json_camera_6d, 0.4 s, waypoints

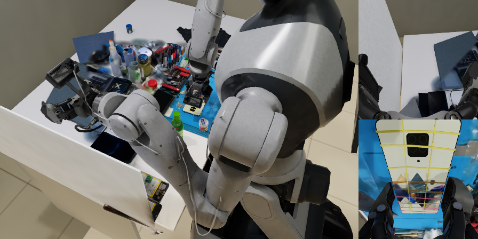R 77 -87 1155, 0 63 78, -92 -30 24, 73. L -308 -65 728, -85 -23 47, 48 -68 55, 121. Camera 868, 0 -62 -78
{"right": {"position": [0.077, -0.087, 1.155], "rotation": [-0.389, 0.719, -0.577, -0.921, -0.305, 0.241], "gripper": 0.073}, "left": {"position": [-0.308, -0.065, 0.728], "rotation": [-0.198, -0.693, -0.693, 0.484, -0.684, 0.546], "gripper": 0.121}}

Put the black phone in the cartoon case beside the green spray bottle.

{"right": {"position": [0.077, -0.092, 1.151], "rotation": [-0.390, 0.723, -0.571, -0.921, -0.305, 0.243], "gripper": 0.092}, "left": {"position": [-0.308, -0.064, 0.728], "rotation": [-0.200, -0.694, -0.692, 0.484, -0.684, 0.547], "gripper": 0.121}}
